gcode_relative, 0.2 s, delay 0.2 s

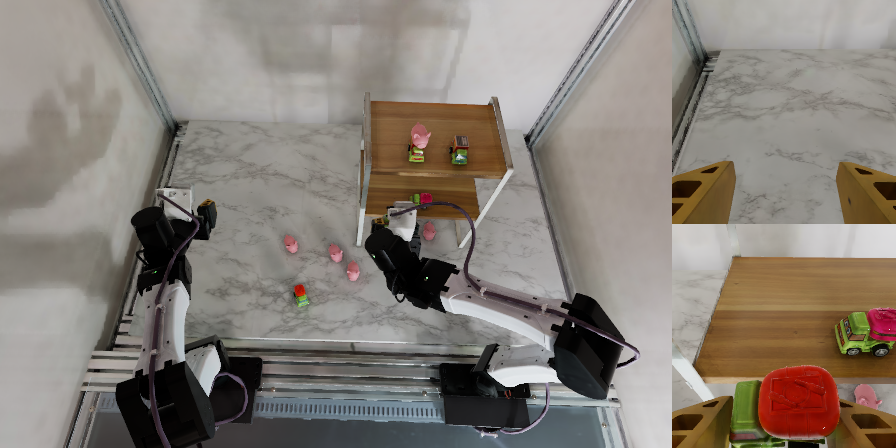R 306 -82 203, 91 -1 -42, 0 -100 1, 44. L 336 369 212, 93 -2 -36, -2 -100 0, 49. Camera -127 47 978, 48 0 -88, 3 -100 2

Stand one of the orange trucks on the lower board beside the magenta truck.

T1 G91 G1 X23.6 Y-1.6 Z-1.8 A0.2 B-0.5 C-0.2 S33.7
T2 G91 G1 X0.0 Y0.0 Z0.0 A0.0 B0.0 C0.0 S50.4
